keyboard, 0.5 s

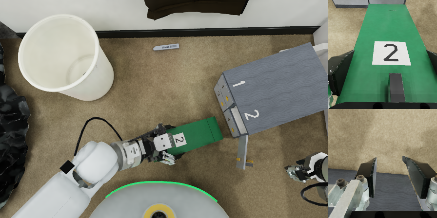R 328 671 -44, 0 100 -1, -92 0 -39, 40. L 0 723 34, 67 71 22, 31 0 -95, 88. Camera 860, -7 98 19, 100 7 0

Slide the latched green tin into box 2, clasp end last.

R> x1 L> r1 x12
